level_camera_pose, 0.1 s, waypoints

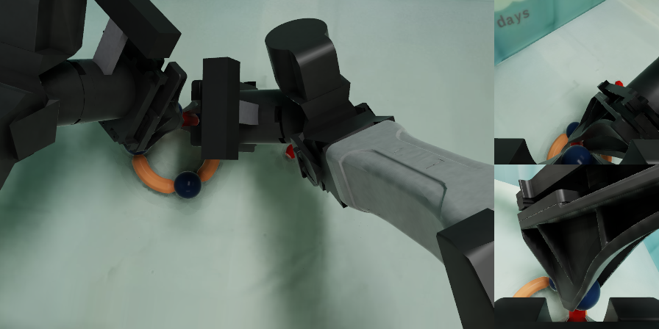R -68 599 227, -91 39 14, 2 -29 96, 14. L -93 555 220, 60 70 39, 63 -12 -76, 30. Camera 649, 0 96 28, 100 0 0
R483650307409539514502471596014 L477639305560570539563488424030

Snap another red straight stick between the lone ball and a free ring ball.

R483650307409539514503472596000 L476640304559571539564488424000
